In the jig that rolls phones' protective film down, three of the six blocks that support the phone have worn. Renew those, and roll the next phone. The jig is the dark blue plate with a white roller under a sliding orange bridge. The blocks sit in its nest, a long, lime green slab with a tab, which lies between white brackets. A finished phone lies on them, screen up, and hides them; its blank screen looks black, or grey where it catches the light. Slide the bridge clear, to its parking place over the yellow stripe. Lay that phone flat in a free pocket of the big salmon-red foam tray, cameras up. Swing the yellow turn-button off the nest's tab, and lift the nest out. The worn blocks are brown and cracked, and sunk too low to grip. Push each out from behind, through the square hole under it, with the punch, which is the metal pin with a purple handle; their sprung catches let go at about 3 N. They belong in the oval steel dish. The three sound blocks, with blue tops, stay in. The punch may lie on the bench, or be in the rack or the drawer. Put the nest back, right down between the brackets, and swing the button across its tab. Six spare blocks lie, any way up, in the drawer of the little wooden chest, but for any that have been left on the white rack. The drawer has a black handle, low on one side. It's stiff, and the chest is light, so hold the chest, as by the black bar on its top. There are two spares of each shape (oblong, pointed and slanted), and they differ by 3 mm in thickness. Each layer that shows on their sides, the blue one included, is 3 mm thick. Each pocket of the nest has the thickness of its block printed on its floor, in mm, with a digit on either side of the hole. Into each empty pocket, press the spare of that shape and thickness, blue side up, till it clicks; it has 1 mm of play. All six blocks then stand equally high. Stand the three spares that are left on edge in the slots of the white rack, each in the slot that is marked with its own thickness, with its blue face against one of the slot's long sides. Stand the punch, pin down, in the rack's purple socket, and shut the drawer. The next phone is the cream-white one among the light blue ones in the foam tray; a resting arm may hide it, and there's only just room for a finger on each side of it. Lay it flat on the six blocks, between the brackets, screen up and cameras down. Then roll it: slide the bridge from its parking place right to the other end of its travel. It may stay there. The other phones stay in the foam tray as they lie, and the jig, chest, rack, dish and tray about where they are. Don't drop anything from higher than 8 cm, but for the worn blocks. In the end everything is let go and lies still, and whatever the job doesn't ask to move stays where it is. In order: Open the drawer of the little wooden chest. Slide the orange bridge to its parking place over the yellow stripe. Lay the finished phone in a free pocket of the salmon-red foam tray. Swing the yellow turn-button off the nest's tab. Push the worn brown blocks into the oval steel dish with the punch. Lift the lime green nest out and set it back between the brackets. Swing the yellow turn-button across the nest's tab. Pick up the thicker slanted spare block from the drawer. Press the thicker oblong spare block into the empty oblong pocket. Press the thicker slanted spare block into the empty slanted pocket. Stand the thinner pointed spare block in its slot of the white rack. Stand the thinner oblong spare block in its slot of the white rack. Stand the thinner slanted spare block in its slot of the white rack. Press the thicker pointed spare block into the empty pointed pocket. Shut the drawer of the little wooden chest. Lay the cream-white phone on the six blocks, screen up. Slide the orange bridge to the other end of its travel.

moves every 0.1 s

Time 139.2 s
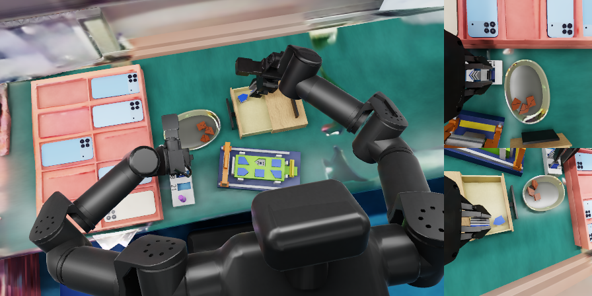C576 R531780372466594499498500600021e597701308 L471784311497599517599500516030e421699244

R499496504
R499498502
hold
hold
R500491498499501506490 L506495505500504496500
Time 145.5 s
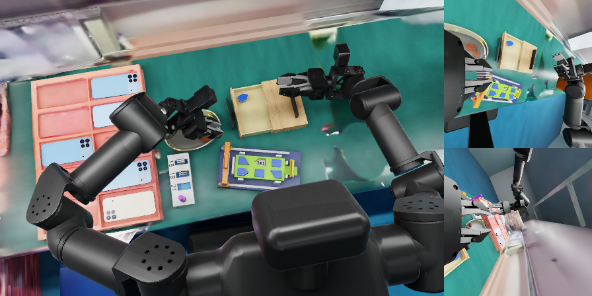C576 R546734357400497492491538592033e627716282 L502753326561579503528482406021e422692259

L473521458501507533490
L473522458500507533490
L474523458499507533490
L477525459498508532490
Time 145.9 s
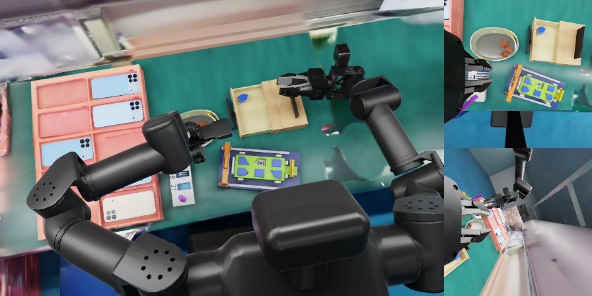C576 R546735357400497492491538592033e627716282 L489763309516599499526495403021e424688264

L477526458497508532490
L477528460497507531490
L467529463498507536490e554469567
L466531466498506534490e555480558
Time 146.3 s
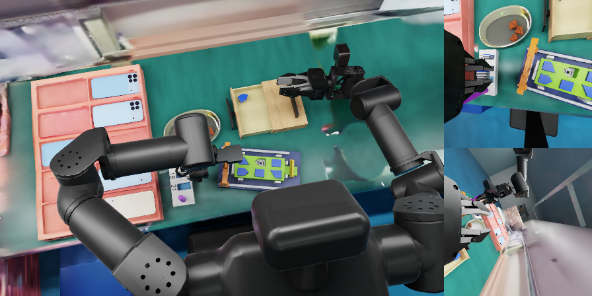C576 R546735357400497492491538592033e627716282 L485773296489599494520497402021e433684279

L467531471498506531490e553491546
L473528484499504523490e541496532
L483524494500502513490e527498519
L493512500500501504490
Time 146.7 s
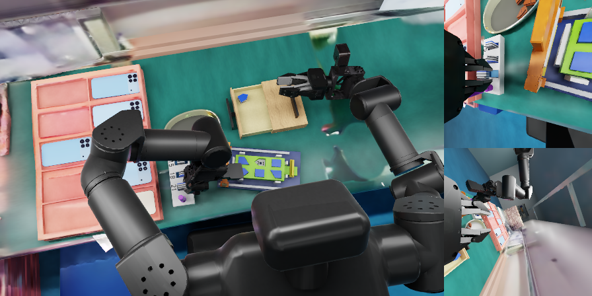C576 R546735357400497492491538592033e627716282 L478783290466594494517499401021e445682289

L498503501
hold
hold
hold
L501503501
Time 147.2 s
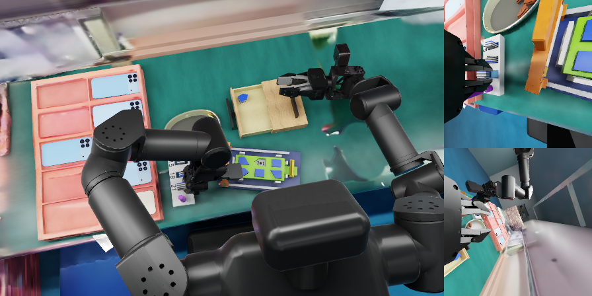C576 R546735357400497492491538592033e627716282 L477784291466594494516499401021e446682290

L501505502
L500504501
L500504499e508487508
L501506499e510484511
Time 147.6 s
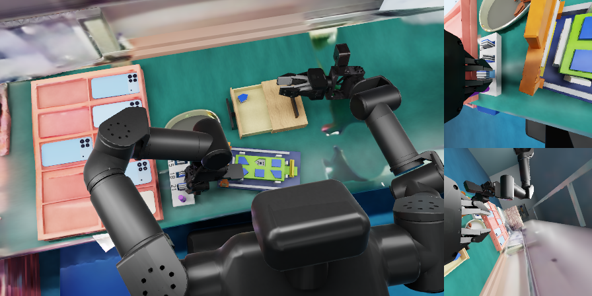C576 R546735357400497492491538592033e627716282 L478786291467594494516499401021e448680291

L496504502
L497505500
L499505500
L500505499e508491507
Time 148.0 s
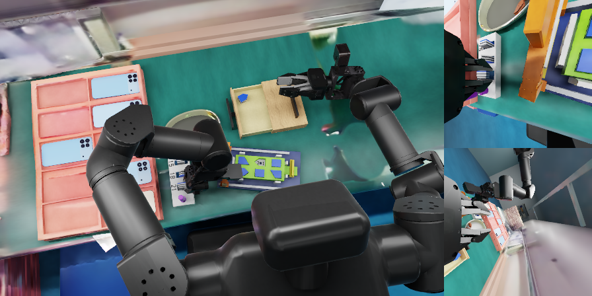C576 R546734357400497492491538592033e627716282 L478788291466594494516500401021e450679293

L500503499e508489507
L498500500
hold
hold
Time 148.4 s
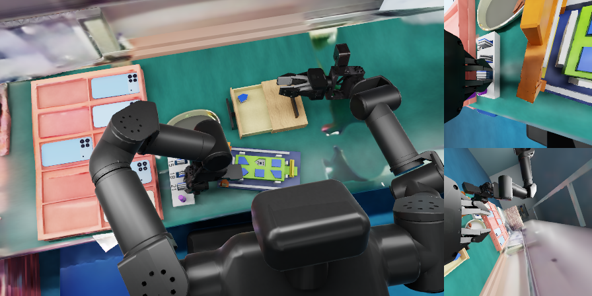C576 R546734357400497492491538592033e627716282 L478788291466594494516500401021e452677294

hold
hold
L500500500500499500514
L500500500500499500505
hold
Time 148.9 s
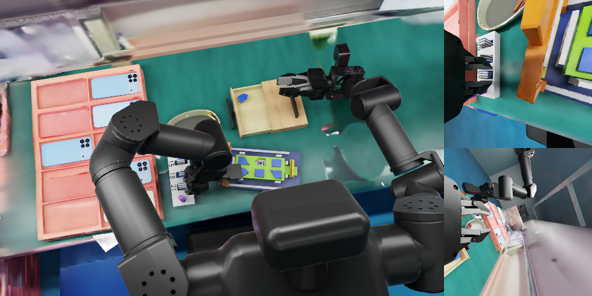C576 R546734357400497492491538592033e627716282 L478788291466594494517499401027e452677294

hold
hold
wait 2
L500492500
L500484500500501500500
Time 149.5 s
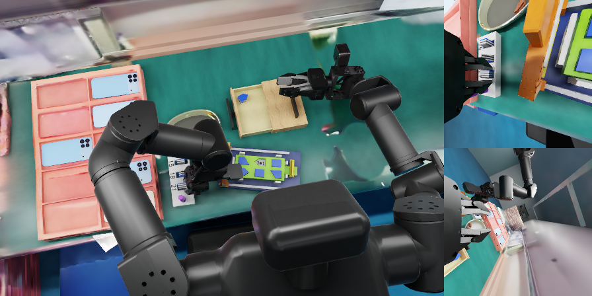C576 R546734357400497492491538592033e627716282 L478786291466594493517499401026e451675295

L503475503501501499500
L507470505502501498500e498472504
L520462513505500493500e496464503
L529456519507500490500
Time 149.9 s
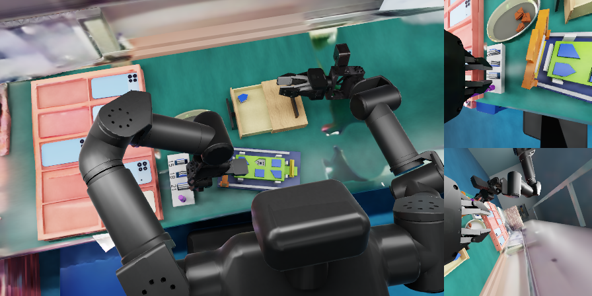C576 R546734357400497492491538592033e627716282 L484773293472596497517502401026e449665295

L536455525508499487500
L539458529509499485500
L539463534509498483504
L538467538508497483500
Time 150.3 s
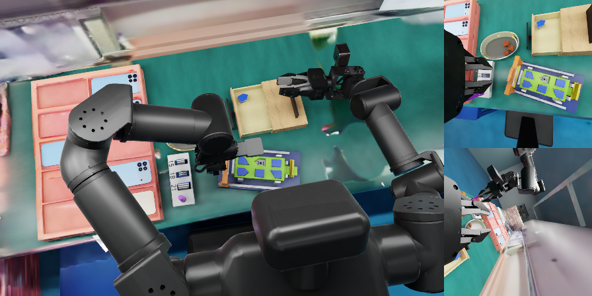C576 R546734357400497492491538592033e627716282 L500757306494600508521509403027e444655292

L536473543508495482500
L535479549508494481500
L529491553507493482500
L525501554506493482500
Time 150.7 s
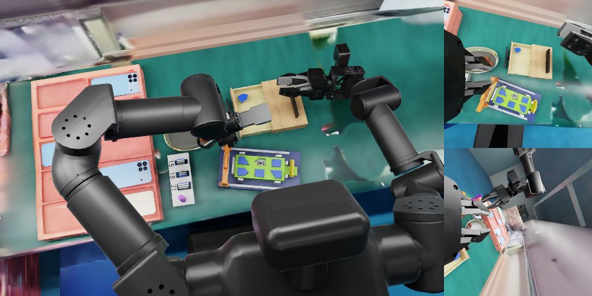C576 R546734357400497492491538592033e627716282 L514750327521596520532513406029e440657290

L518513553504493484500e496533497
L513521553503493485500e500538499
L511530550501492485505
L508535549500493487505
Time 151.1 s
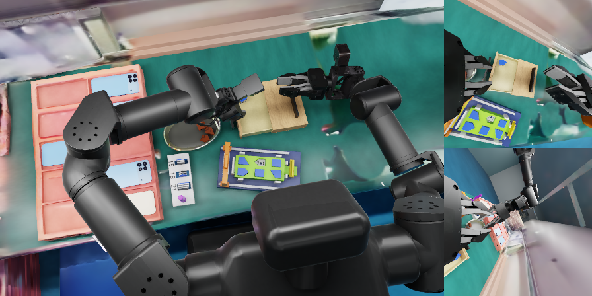C576 R546734357400497492491538592033e627716282 L520758350539588528544509411031e442670290

L508540545500494488500
L507543543501494489500
L507542535500495490500
L509539529500496491500e530541499
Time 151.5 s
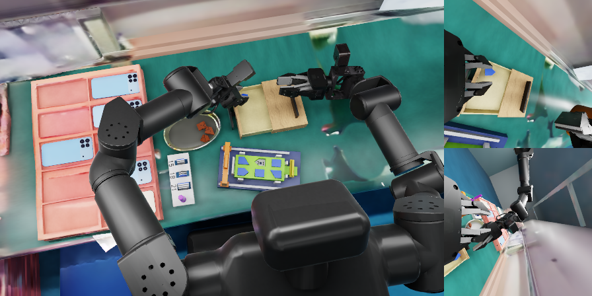C576 R546734357400497492491538592033e627716282 L523774368551580533551503414033e451684292

L507528520501498494500e524532498
L507520510500498495500
L504508505
L501503500
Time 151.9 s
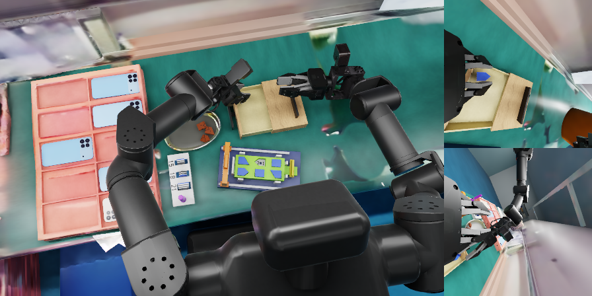C576 R546734357400497492491538592033e627716282 L525780372555576534553500415033e458692291

hold
hold
L502503499
L502505498
L503506497
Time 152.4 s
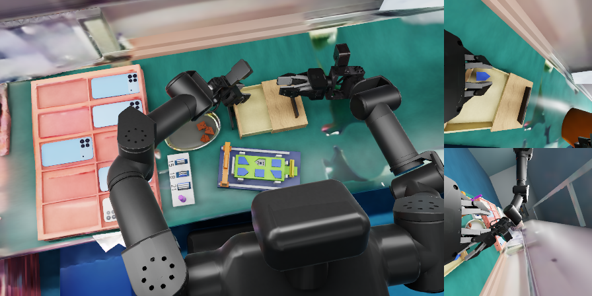C576 R546734357400497492491538592033e627716282 L525781372555576534553500415033e458693291

L502506497
L502507498
L501506498
L501506498
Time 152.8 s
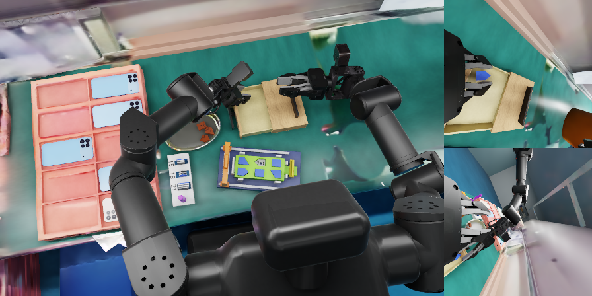C576 R546734357400497492491538592033e627716282 L525783372555576535553500415033e459694291

L501506499
L501508498
L501508498
L501508498
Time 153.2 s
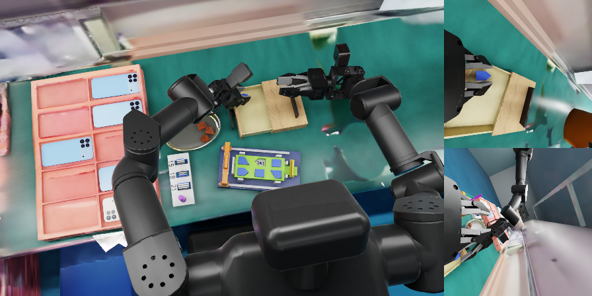C576 R546734357400497492491538592033e627716282 L525785372555576535553500415033e461695291

L501508498
L501508498
L500508498
L501507498
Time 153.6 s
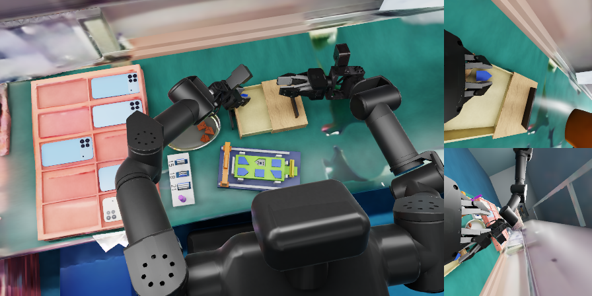C576 R546734357400497492491538592033e627716282 L525788372555576535553500415033e462696291

L501507498
L501504498
L501502499
L501501499
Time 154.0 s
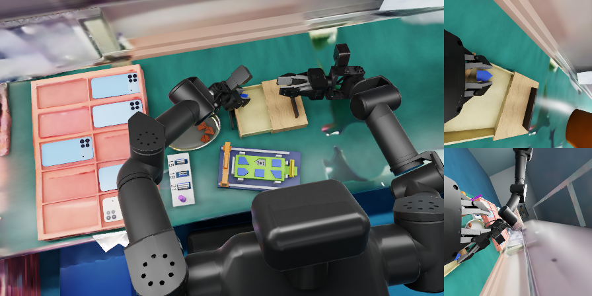C576 R546734357400497492491538592033e627716282 L525789372555576534553500415033e463697291

hold
L501501499
L501501499
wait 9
L500500500500500500479
L500500500500500500479
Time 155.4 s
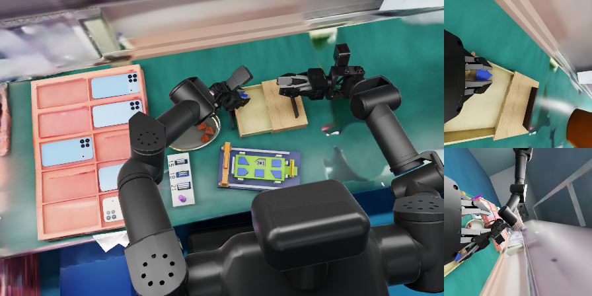C576 R546734357400497492491538592033e627716282 L526789372555576534553500415025e463697291

L500500500500500500486
L500500500500500500488
L500500500500500500488
L500500500500500500488
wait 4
R503504501498503494500 L500490500
R506508501495507488500 L500480500
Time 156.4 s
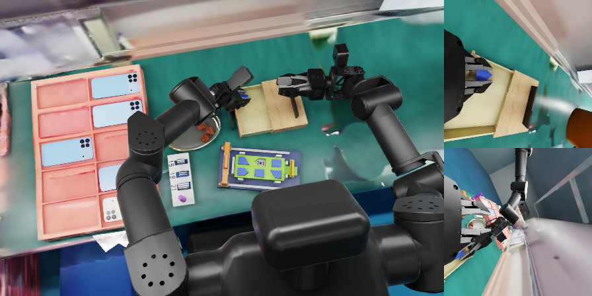C576 R546736358400503495497540591033e629716281 L526787371555577534553500415025e461696291

R513513500493511480500 L498471503
R516519499491514475500 L498468503
R517521499491516474494 L486472504500495500490
R516523498492516475494 L475476505500491500490
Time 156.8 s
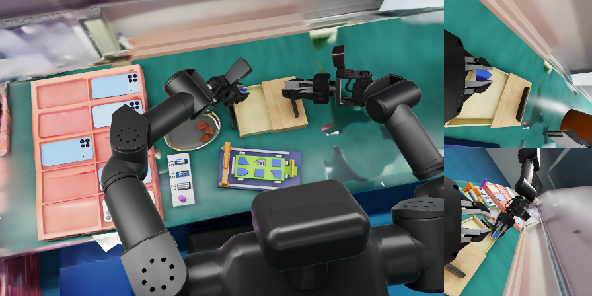C576 R552745359409539515534547582030e638712276 L522777371553577536557500418025e453690290

R515524498492517476493 L456488505500486501490
R515525499493519476500 L445497506500482500490
R514525499494520477500e480519495 L443510505500481500490e474513477
R513526499494520478500e468526496 L449517503500483499490e482518478
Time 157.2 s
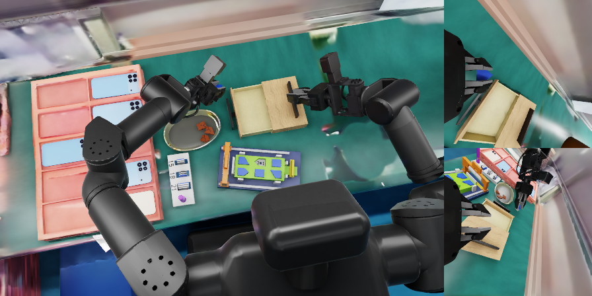C576 R560758359438571533572534561026e634716274 L501777374542577548575501434025e443691284

R512526499495521479495 L467522500499488498490
R512525500496522480495 L477524501500492499490
R509523499497521482500 L491522501500497500490
R509523499498520484500e459517493 L498521499
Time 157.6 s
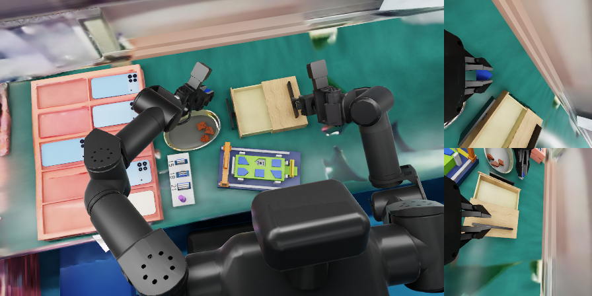C576 R566768360476586545594509532021e615726272 L493786374538577552581500441025e443696281

R506517499499515489500e479508496 L501511500
R504512498499509492500 L499505499
R501505499499504496500
R499502499
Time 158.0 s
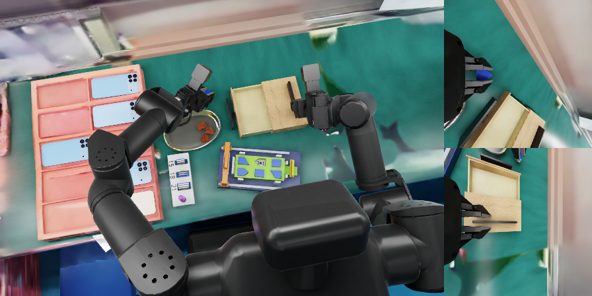C576 R568773359490588546598500521021e609729270 L493788374538577552581500441025e445697281

Re505498501
Re505498501
R503500502
R502499502
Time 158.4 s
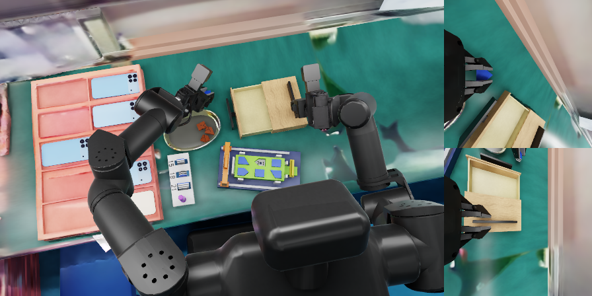C576 R568773359490589545598500521021e610728270 L493788374538577552581500441025e445697281

hold
hold
L500502500
L500505500
L500505500
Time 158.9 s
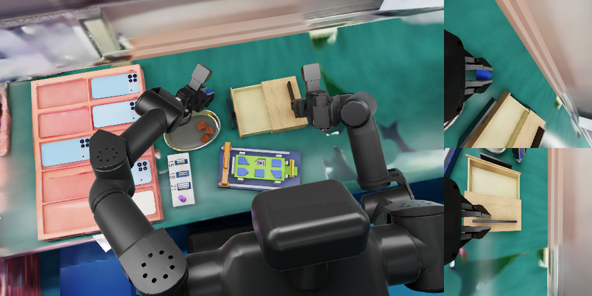C576 R568773359490589545598500521021e610728271 L493789374538577552581500441025e445698281

L500505499
L500505499
L499506499
L499506499
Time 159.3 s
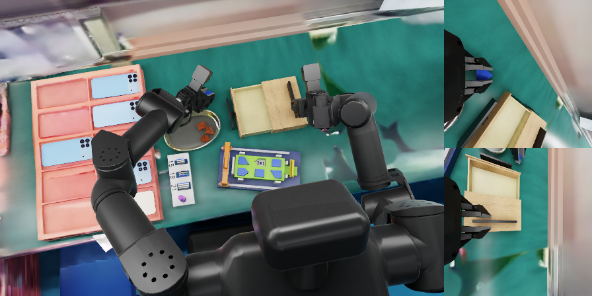C576 R568772359490588545598500521021e610728271 L493791374538577552581500441025e446699281

L499505499
L500505498
L500504499
L500500500
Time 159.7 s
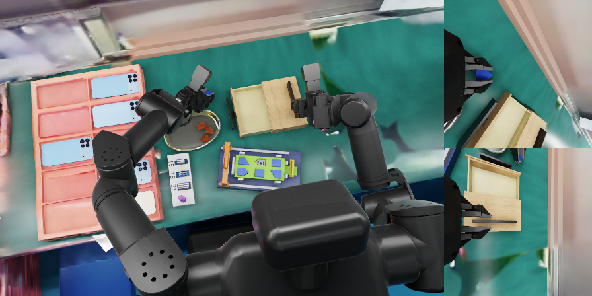C576 R568772359490588546598500521021e610728271 L493791375538576552581500441025e447699281

hold
hold
hold
hold
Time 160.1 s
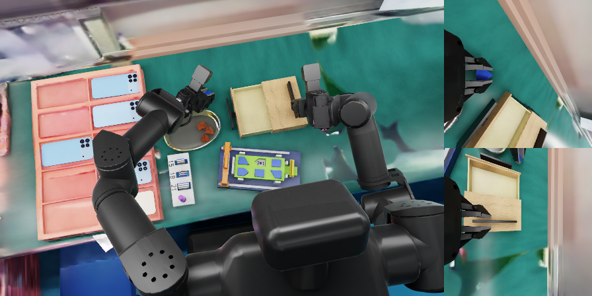C576 R568772359490588546598500521021e610728271 L493791375538577552581500441025e447699281

L500500500500500500514
L500500500500500499509
L500500500500500499506
hold
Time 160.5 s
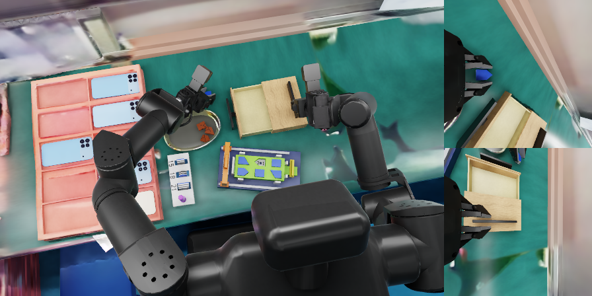C576 R568772359490588546598500521021e610728271 L493791375539576552580500441033e447699281

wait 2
L499493500
L499485500
L497481499496500504500
L495482496492500507500
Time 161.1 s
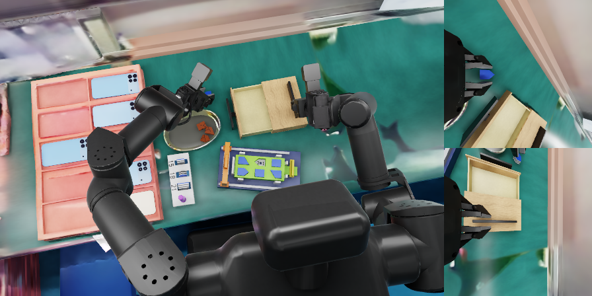C576 R568772359490588546598500521021e610728271 L492787373536581547581499441033e444696282

L496485497492501507500
L495490496492500506500
L499495498496500503500
L500497502
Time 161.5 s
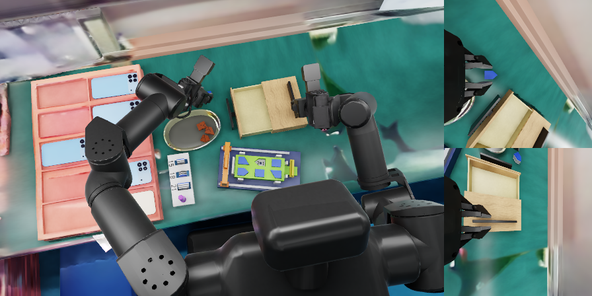C576 R568772359490588546598500521021e610728271 L491784372530586540581499441033e445691285

hold
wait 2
L501505501
L501511501500501501500
L501516499
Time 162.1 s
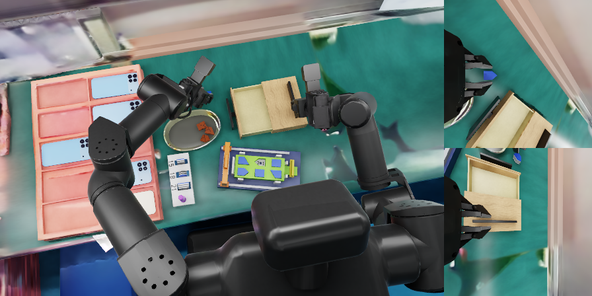C576 R568772359490588546598500521021e610728271 L491786372530586540580500441033e447692286

L500517499
L500515498
L501514498
L501508499
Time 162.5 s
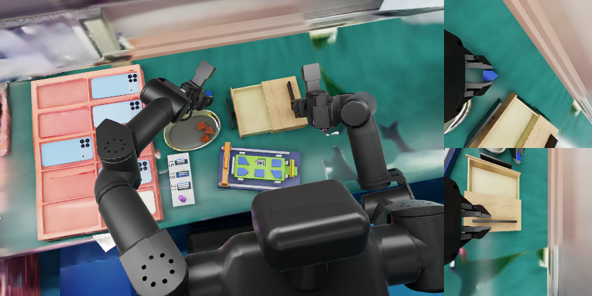C576 R568772359490588546598500521021e610728271 L491792372530587540580500441033e449695286

L500503499
L500500500500500500479
L500500500500500500479
L500500500500500500486
